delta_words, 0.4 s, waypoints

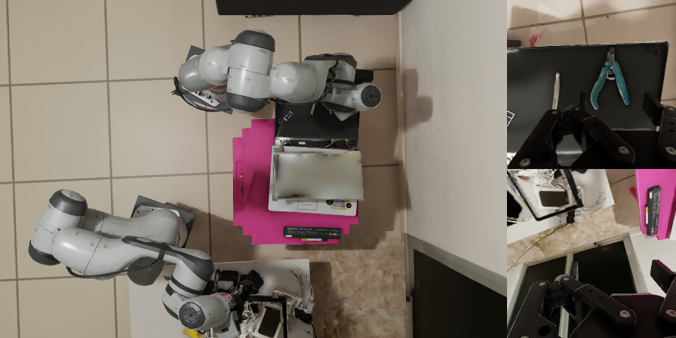R 20 1619 -429, 45 88 -14, 33 -2 94, 87. L 365 1916 240, -7 99 9, 99 8 -10, 70. Camera 2012, 2 100 -1, 100 -2 0

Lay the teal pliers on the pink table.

L right 7 down 3 away 9 tipaway 1 close 1
